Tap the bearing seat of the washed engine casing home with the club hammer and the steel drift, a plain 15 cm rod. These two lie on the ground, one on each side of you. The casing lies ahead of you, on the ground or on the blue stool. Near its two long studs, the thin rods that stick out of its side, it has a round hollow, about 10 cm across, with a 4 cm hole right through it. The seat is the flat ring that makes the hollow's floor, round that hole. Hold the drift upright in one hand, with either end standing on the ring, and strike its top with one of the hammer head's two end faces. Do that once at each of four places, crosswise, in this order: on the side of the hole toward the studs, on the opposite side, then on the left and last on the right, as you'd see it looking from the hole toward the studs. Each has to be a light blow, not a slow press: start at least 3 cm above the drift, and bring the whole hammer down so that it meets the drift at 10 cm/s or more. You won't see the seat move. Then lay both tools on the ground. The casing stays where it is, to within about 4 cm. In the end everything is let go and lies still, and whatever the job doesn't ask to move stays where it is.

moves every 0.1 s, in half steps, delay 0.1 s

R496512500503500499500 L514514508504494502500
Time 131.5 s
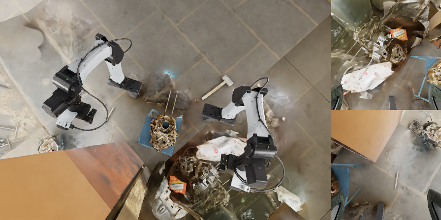C583 R401719263486587453405501530098 L569720206485588454405499530098

R494524499505500498500 L528526516509488504500
R487550499511502496500 L555550534517476507500
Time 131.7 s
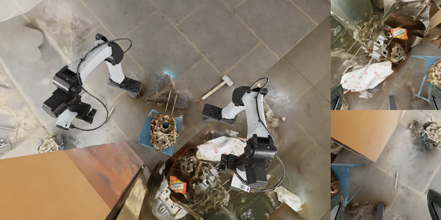C583 R401720263486588454405501530098 L570722206486589456404499529098

R481566498513502495500 L571562552519468511500
R475588502518502493500 L581576570524460515500
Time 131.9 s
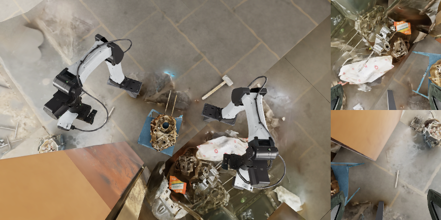C583 R401723262487589456405501531098 L576727209489591461402497520098

R472602505521502492500 L583584579525454517500
R471614507524502491500 L581592585526450520500
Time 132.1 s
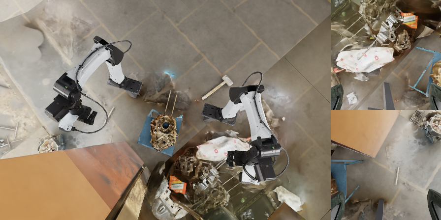C583 R399731262489591460405502532098 L584735214491594467400492505098

R472620510524502491500 L579594589525448522500
R472622514521500492500 L574594591524446521500
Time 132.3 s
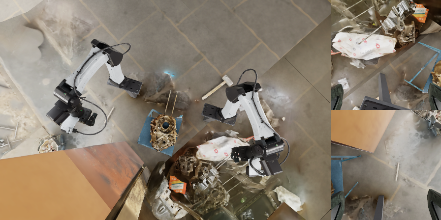C583 R396740262491594466406503533098 L592744222491597476402488487098

R473622517521500492500 L572592592522444520500
R474622519519500491500 L569592593520444519500
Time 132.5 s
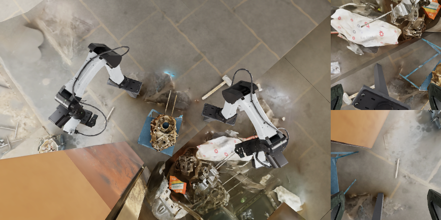C583 R394750263493596471406504534098 L600753231489598483407484467098

R476622520519500491500 L568590595518442519500
R479624524519500491500 L566594600517442521500
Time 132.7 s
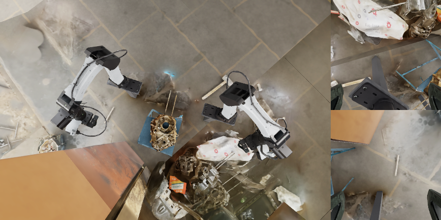C583 R392761264495597476407504535098 L606761239487598488416482449098

R481622524518500493500 L563596606517442521500
R482622527517500492500 L556596613516442518500
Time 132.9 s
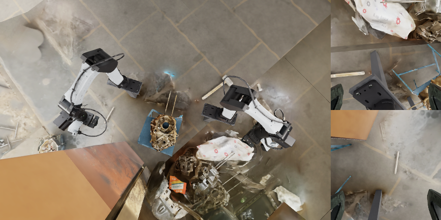C583 R390771265497598480407505536098 L612769248483598489430480432098

R483622530516500494500 L551596620517444516500
R484622532514500493500 L540594624516444513500
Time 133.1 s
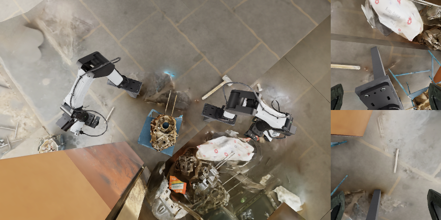C583 R388779265499599483407505537098 L616775255480597490442480421098

R485622535514500493500 L534594628514446513500
R489622536513502495500 L521592633513448510500
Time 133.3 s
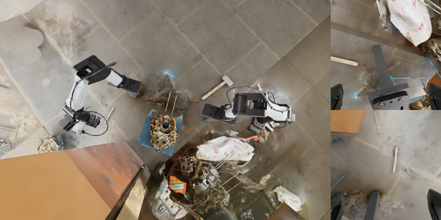C583 R386791267500599486408505538098 L622785267478597488463481409098

R490622537513502495500 L514594634512450507500
R494622539513500495500 L501594633511452505500
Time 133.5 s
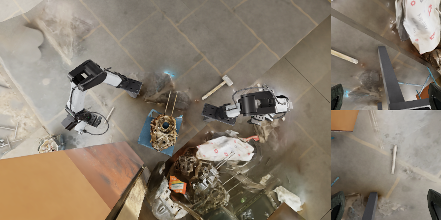C583 R384802269501599488408505540098 L625794278479597487481483403098

R493620541511500496500 L495594633509454504500
R495620541510500498500 L482594632510458502500
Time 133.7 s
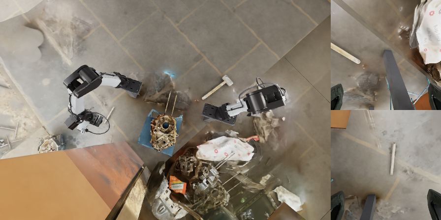C583 R383812271501600490409505541098 L627802290482597487497486401098

R497620542510502498500 L479594630511460500500
R500620541507502499500 L475594629512462498500
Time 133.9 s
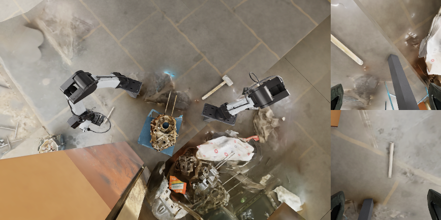C583 R381822273500600491409504542098 L626811301484598487512489401098

R502618542507500499500 L475594629511462496500
R506610542506500501500 L478596632515464491500
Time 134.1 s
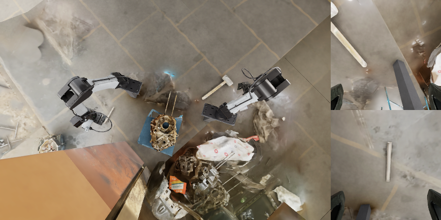C583 R380832275499600492410503543098 L624820311487598488525491404098

R508604538 L476598631516466487500
R509586534504500502500 L471602623516468487500
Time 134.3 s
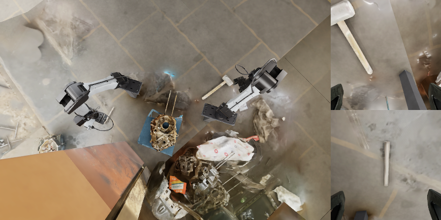C583 R380842277498600492410502543098 L622828323492599491537495407098

R507572529 L468604615514470487500
R504548521 L469598598514474487500
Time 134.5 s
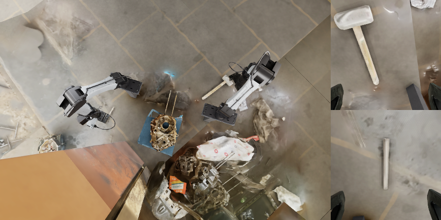C583 R381849279497600493410501544098 L619838333497600496547498412098

R504536517502498501500 L472590586513478486500
R497520507 L479566559509486489500
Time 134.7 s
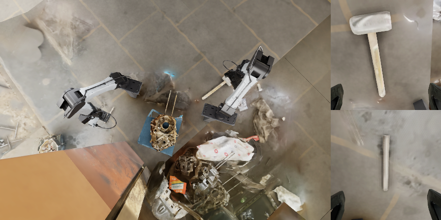C583 R382853281498600493410501544098 L616846342500600501555500416098

R496510505 L489546541507492490500
R496504505 L501522522503498493500
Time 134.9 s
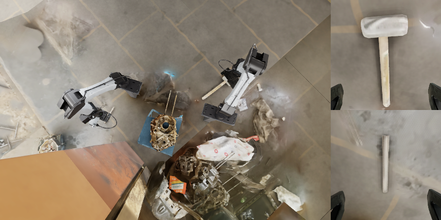C583 R382854281497600493410500544098 L614852346502600504559502419098

R496504505 L507510514501502494500
R496504505 L509504508
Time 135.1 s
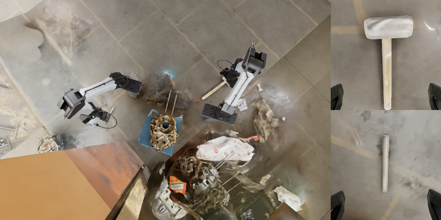C583 R382854281497600493410500544098 L613854347503600505560502420098

R496504505 L508504508
R497504503 L507504505
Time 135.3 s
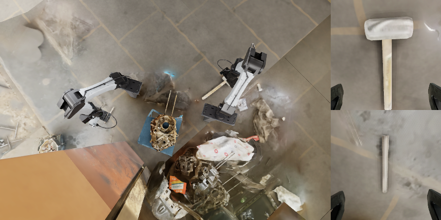C583 R381854281497600493410500543098 L613853347503600505560502420098

L506504507
L505504504
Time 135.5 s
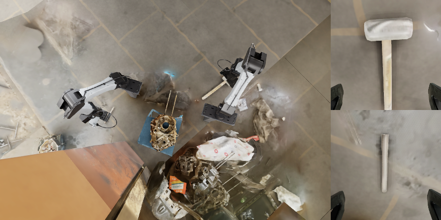C583 R381855282497600493410500543098 L614854348504600505559502420098

R497500497 L503502503
hold
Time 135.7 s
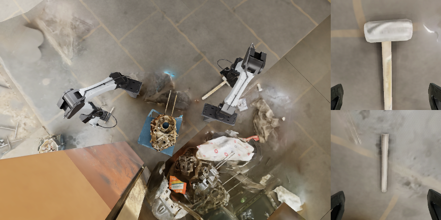C583 R381855282497600493410500543098 L614854348505600504559501419098

hold
hold
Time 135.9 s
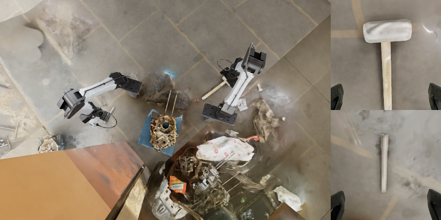C583 R381855282497600493410500543098 L614854348505600504559500419098

hold
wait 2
R500520500503502497460 L500520500499498502460
